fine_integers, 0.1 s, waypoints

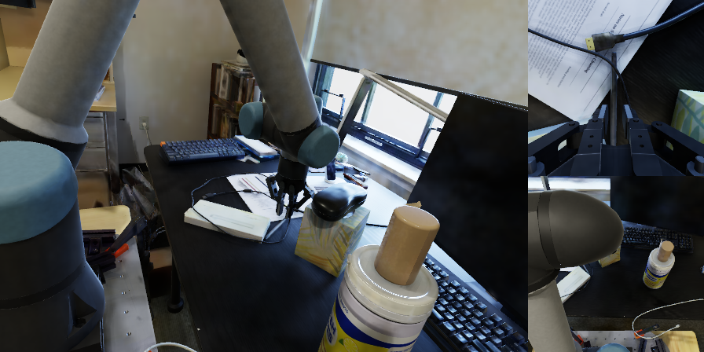R 504 179 49, 1 1 -100, 54 -84 0, 18. Camera 85 -367 448, 48 77 -41, 87 -46 14
50399,17925,4929,-30124,-8761,-114,1812

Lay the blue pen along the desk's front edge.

50089,17970,3402,-30127,-8794,111,1893
